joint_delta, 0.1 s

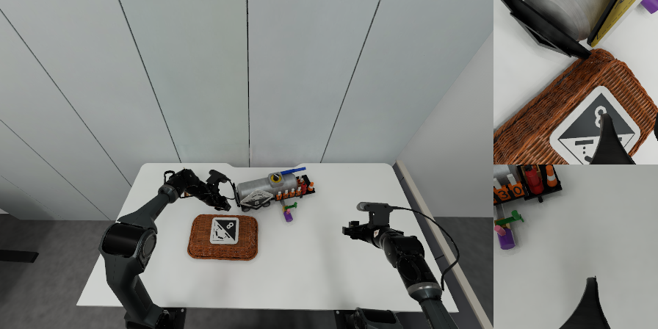R joints -4 53 -37 -7 39 4, 252 -331 256, 62 -5 -78, -7 -100 0, 60. L joints -12 106 -76 -34 56 41, 367 128 186, 8 -48 -87, -62 -71 33, 36. Camera -60 24 955, 63 2 -77, 1 -100 -2

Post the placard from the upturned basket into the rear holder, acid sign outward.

R500500500500500500499 L501465572595482232501
